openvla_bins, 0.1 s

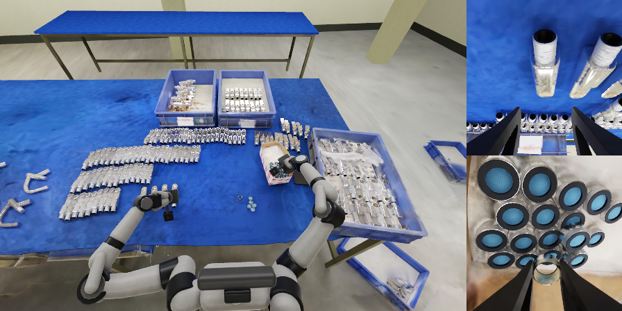R 301 74 1164, 3 33 94, -50 -81 30, 23. L -322 210 1028, -9 11 99, -99 11 -10, 45. Camera 1013, 2 -63 -77

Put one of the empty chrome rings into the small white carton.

128 128 128 127 128 128 122 128 128 128 128 128 128 131
